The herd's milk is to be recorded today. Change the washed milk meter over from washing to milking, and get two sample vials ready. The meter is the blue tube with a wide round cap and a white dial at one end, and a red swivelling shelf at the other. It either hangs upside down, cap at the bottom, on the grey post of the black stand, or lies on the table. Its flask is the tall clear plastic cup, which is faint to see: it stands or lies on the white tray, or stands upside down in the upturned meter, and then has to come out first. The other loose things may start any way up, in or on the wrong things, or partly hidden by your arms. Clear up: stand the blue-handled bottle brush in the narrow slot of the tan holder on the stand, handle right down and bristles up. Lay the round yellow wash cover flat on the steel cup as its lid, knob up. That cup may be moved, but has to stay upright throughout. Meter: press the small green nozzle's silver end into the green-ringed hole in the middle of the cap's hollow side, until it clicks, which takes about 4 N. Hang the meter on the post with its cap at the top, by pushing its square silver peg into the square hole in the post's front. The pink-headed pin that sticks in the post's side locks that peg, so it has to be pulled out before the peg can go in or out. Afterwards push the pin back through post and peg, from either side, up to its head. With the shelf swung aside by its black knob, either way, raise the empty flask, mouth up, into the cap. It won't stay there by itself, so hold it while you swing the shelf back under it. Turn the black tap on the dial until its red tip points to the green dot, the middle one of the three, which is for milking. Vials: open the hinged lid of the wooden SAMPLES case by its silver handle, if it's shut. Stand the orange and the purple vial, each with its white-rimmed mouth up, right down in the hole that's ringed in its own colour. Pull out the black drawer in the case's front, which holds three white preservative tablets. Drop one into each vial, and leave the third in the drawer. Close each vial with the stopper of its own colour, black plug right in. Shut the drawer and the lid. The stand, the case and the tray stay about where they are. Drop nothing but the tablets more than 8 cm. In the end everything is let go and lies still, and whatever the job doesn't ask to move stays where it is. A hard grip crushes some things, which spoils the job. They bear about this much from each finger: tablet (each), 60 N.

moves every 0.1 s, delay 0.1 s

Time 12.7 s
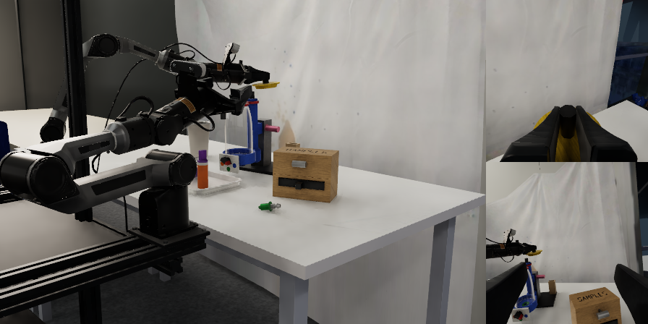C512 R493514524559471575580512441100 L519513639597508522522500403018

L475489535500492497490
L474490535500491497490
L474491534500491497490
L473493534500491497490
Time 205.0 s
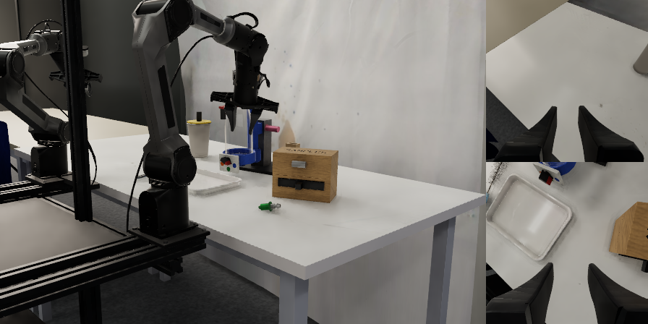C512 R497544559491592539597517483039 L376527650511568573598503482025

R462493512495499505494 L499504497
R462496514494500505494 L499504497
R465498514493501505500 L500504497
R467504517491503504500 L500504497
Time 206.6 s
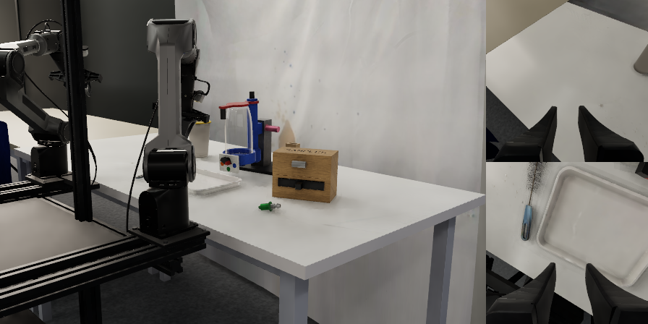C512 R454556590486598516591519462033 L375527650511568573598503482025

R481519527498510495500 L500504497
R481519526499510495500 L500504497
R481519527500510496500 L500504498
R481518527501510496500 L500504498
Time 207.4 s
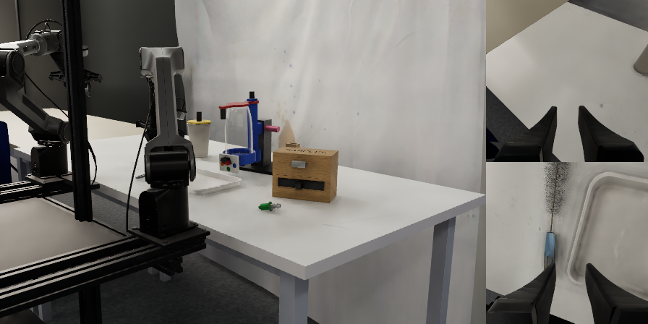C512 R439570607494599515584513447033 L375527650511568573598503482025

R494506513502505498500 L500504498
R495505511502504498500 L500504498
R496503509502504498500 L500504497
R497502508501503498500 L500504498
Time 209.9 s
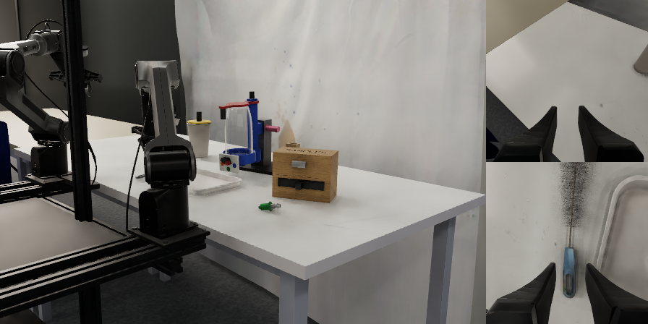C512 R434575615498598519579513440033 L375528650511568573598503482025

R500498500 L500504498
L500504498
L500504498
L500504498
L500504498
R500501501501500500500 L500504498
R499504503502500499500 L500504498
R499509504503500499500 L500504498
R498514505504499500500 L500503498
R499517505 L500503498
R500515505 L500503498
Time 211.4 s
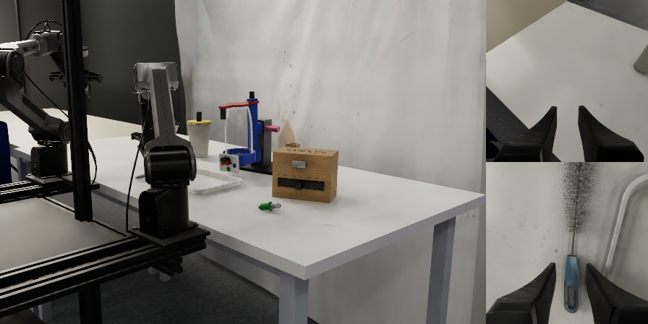C512 R433581617498598522579515441033 L376528650511568573598503482025

R501511504 L500503498
R501512503 L500503498
R500510502 L500503498
R500506502 L499503498
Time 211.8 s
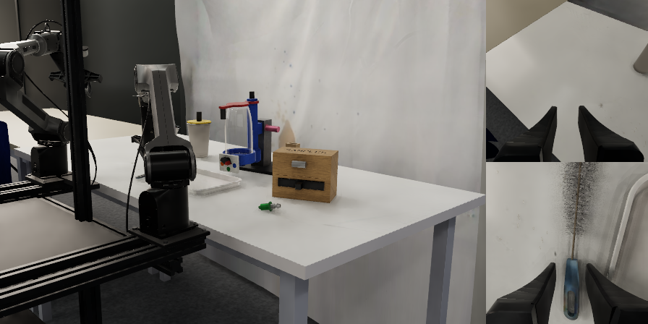C512 R433583617498598522579515441033 L376528650511568573598503482025

R501505502 L499503498
R501504501 L499503498
R501504501 L500503498
R501504501 L500503498
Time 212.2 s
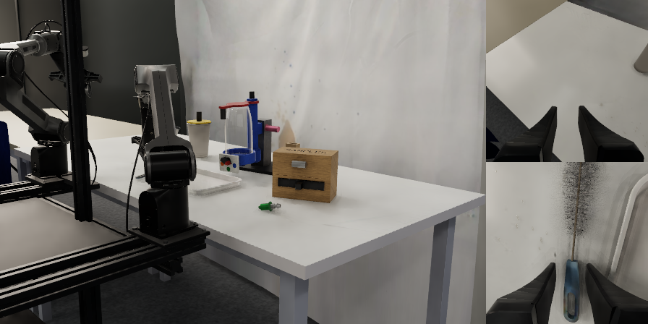C512 R433584617498598522579515441033 L375528650511568573598503482025

R501504501 L500503498
R500504501 L500503498
R500504501 L501503498
R501504501 L501503498
R501504501 L500503498
R501503501 L500503498
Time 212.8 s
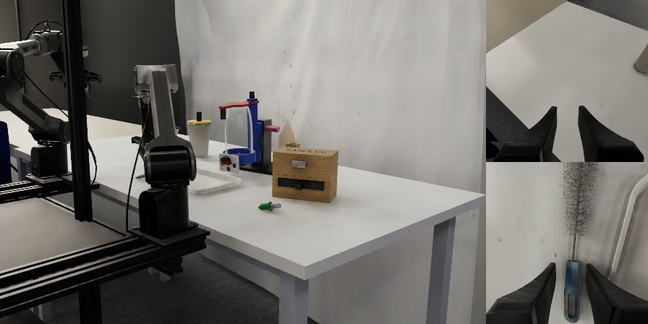C512 R433584617498597522579515441033 L375528650511568573598503482025

R501504501 L500503498
R501505501 L500503498
R502507501 L500503498
R502507501 L500503498
R501507501 L500503498
R500505500 L500503498
R500502500 L500503498
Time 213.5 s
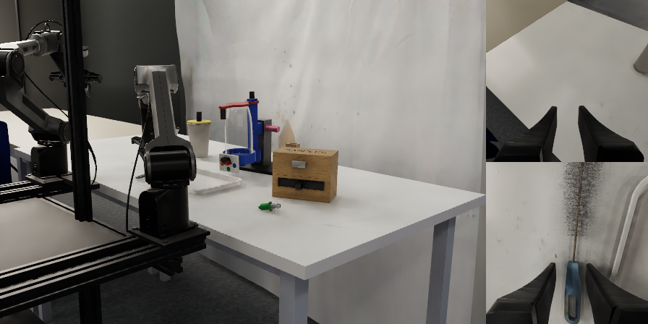C512 R433584618498597523579515441033 L376528650511568573598503482025

L500503498
R501502500 L500503498
R501502500
R501502500
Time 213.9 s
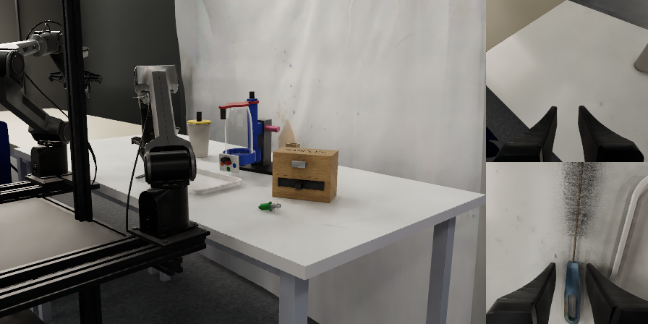C512 R433584618498597523579515441033 L375528649511568572598503482025

R501502500
R501502500
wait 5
R500501500500500499467
R500501500500500499467
R500501500500500500482
hold
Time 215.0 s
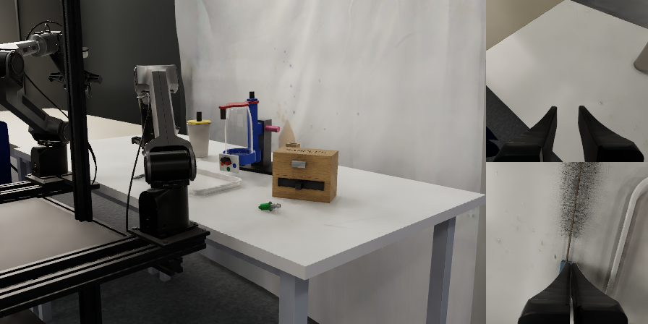C512 R434584618498597523580515442000 L375529649511568572598503482025

R500503499
R500502499
hold
R499502499
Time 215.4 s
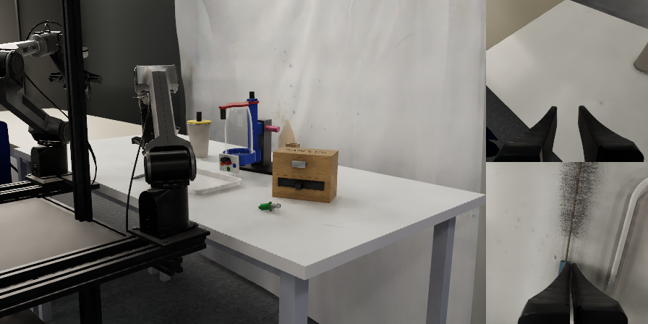C512 R434584618499597523580515442000 L375529649511568572598503482025

R499502499
R499502499
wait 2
R500501499499500500536
R500501499499500500536
R500501500500500500525
R499499500500500500506
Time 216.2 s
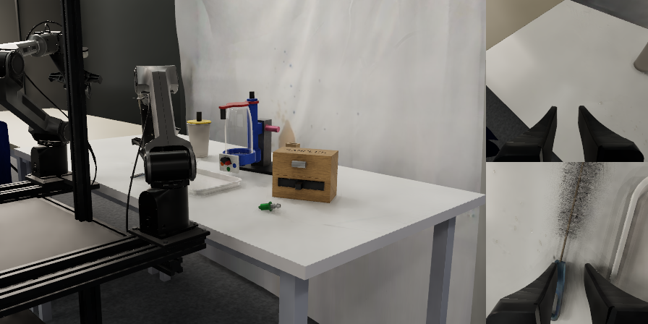C512 R434585618499597522580515441033 L375529649511568572598503482025

R499498500
R500498500
R500498500
R500498500
R500498500
R500498500
R500498500
R500498500
R500498500
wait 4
R499495500500502500500
R499491501
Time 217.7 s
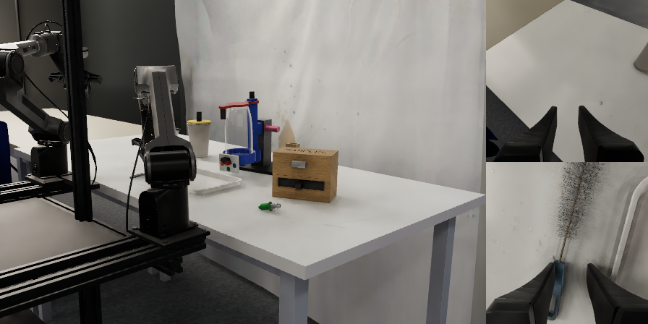C512 R434585618499597522580515441036 L375529649511568572598503482025

R497491503501506500500
R494491506501509500500
R495494506502508500500
R495497506502508499494
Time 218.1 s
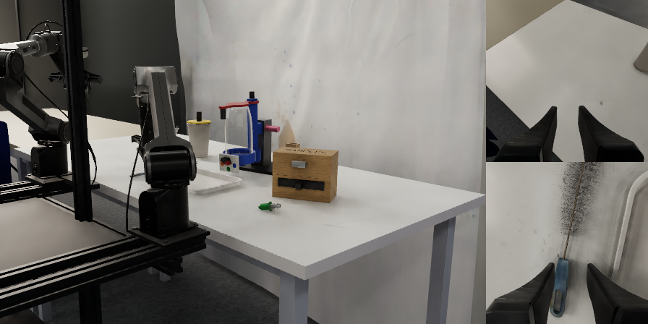C512 R432583618499597522575515436036 L375529649511568572598503482025

R496499506501509499494
R496499506501509499500
R498499504501506499500
R500500503501503499500
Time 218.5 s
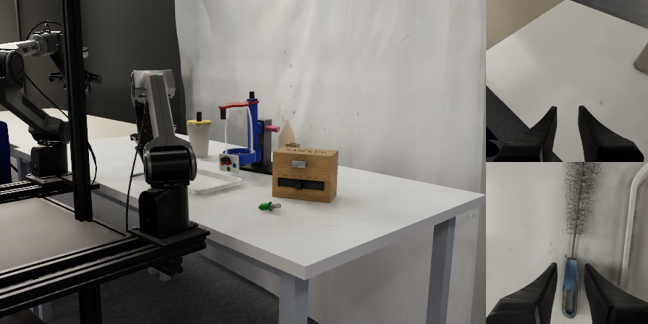C512 R430582620502597523569516429030 L375529649511568572598503482025

R502500502
R502500502
R502499502
R502499502
R502500502
R502499502
R502499502
R502499502
R502500502
R502500502
R501500502
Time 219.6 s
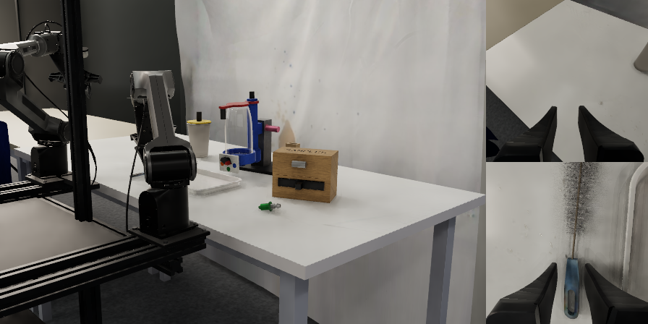C512 R430582620502597523568515428030 L375529649511568572598503482025

R501499502
R501499502
R501503502
R501506502
R501507502501500498500
R501508503
R501510503
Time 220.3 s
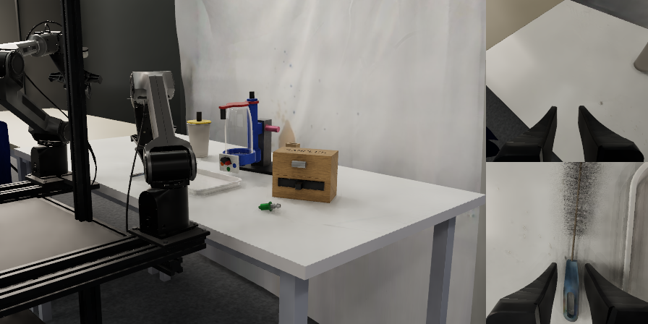C512 R431583620503597523568515428030 L375529649511568572598503482025

R500510502
R500507502
R500504502
R500502502
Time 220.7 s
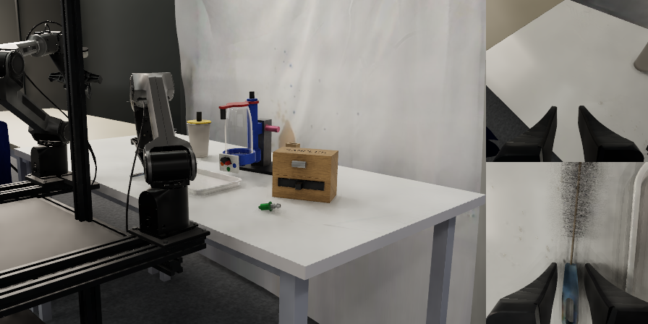C512 R431586620504597523568515428030 L375529649511568572598503482025

R500501502
R500501502
R500501502
R500501502
R500501502
R500502502
R499502501
R500501501
R500501500500500499470
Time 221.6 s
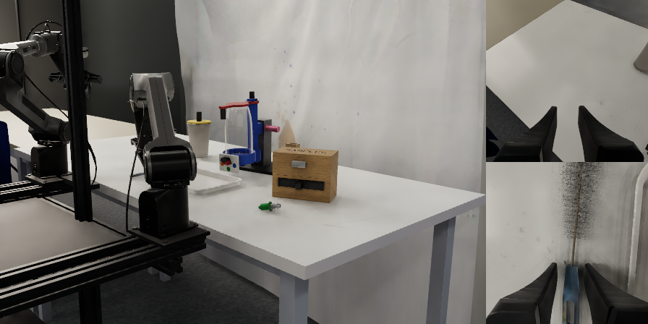C512 R431586621504597524568515429030 L375529649511568572598503482025

R500501500500500499470
R500501500500500499485
R500501500500500500487
R500501500499500500487
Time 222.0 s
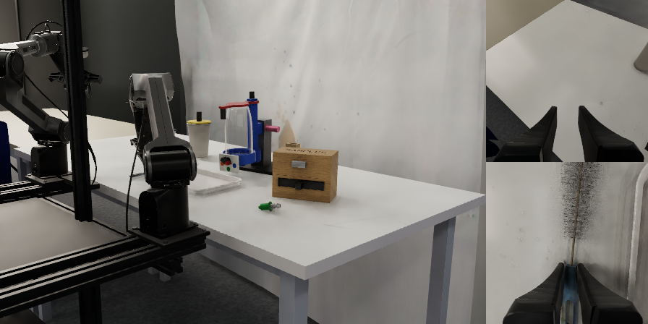C512 R431586621505597524568515429014 L375529649511568572598503482025

R500501500499500500487
hold
hold
hold
hold
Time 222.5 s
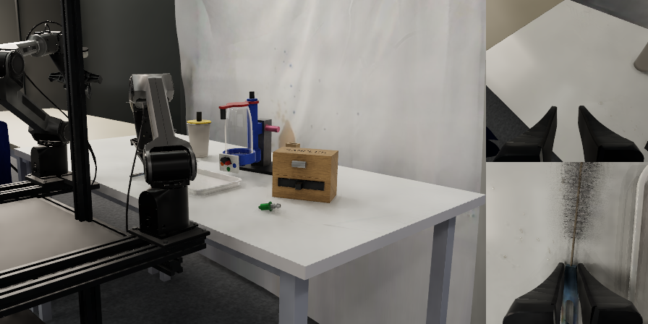C512 R431586621505597524568514428014 L375529649511568572598503482025

R500495499
R500490499
R502478502502500500490
R503468506504500501490
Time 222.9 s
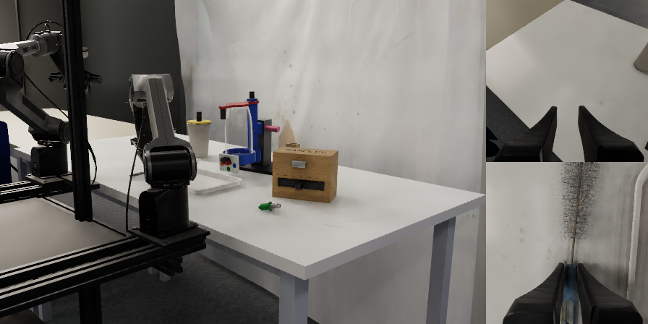C512 R431585620505597523568513428014 L375529649511568572598503482025

R509455516509499502490
R514445525514498502490
R523439531518498502490
R529438533520499501490
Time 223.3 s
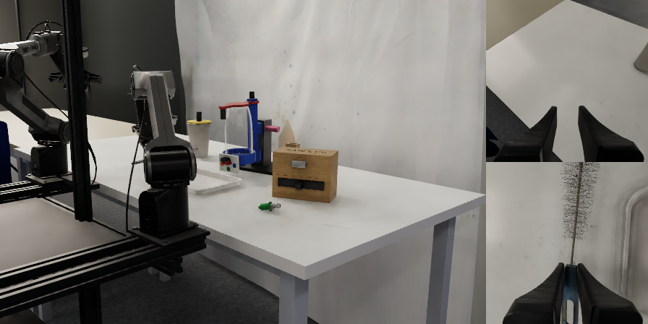C512 R433574625504595530569519430014 L375529649511568572598503482025

R532438534521498500490
R534438534522498499490
R537438532523498497490
R539437531523498496490
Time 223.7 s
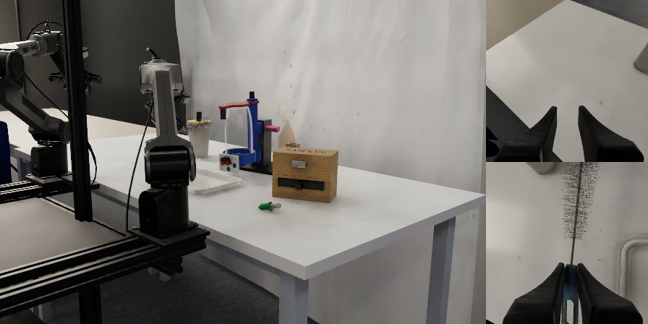C512 R442558635503588548569533436014 L375529649511568572598503482025

R541437528523498495490
R543437526523498494490
R546437524523498492490
R548437522523499491490
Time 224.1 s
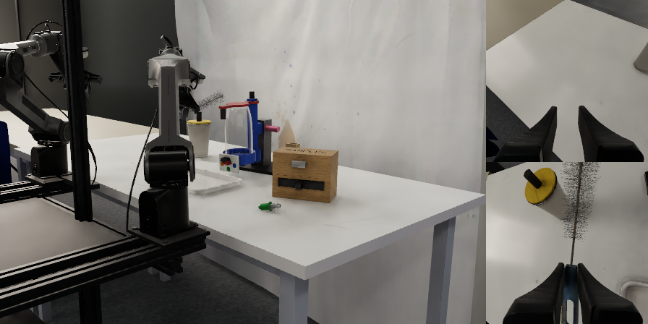C512 R455543644505576565571543445014 L375529649511568572598503482025

R550438519523499489490
R551438517523499488490
R553440514523500487490
R555442511523500485490
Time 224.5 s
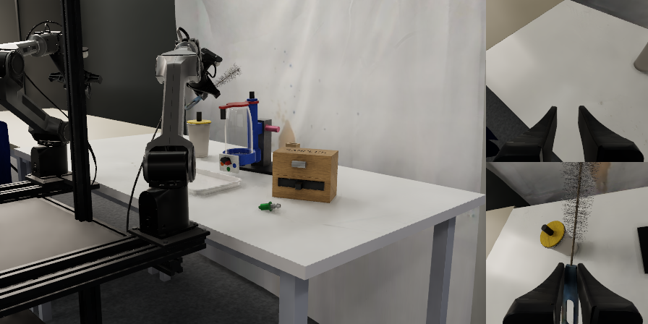C512 R470528650511559580576546454014 L375529649511568572598503482025

R552448508521501485490
R547455505518501485490
R541462503515501487490
R540466501514501486490
